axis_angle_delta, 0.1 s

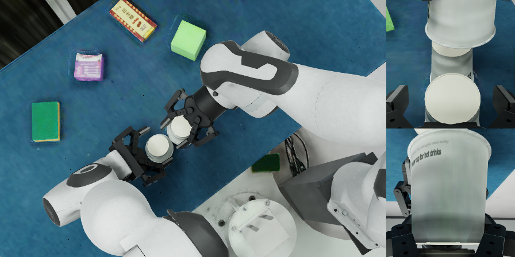R 358 78 166, -8 83 -55, -99 -11 -2, 50. L 366 122 74, 6 -81 -58, -100 -8 0, 85. Camera 208 124 1482, 10 -7 -99, -54 -84 0

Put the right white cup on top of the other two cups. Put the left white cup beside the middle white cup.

right position: 0.7 3.2 -1.5; rotation: -0.85 0.29 -0.44 2.3; gripper: 5.0
left position: -0.7 4.4 4.9; rotation: -0.70 0.23 0.67 0.7; gripper: 8.5
